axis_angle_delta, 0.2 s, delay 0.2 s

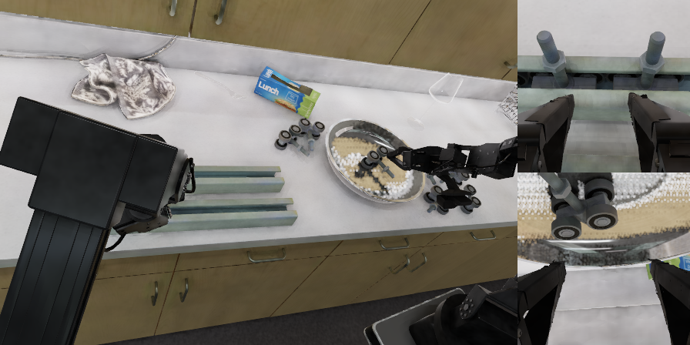R 421 -591 127, 65 -3 -76, 10 99 5, 64. L 492 65 78, 81 -11 -58, -14 -99 -1, 40. Camera 29 193 710, 51 -46 -73, -37 -88 30

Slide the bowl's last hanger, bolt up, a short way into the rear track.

right position: -2.6 -4.4 -3.2; rotation: -0.65 0.32 0.69 26.4; gripper: 6.5
left rotation: 0.31 0.05 -0.95 0.1; gripper: 4.0
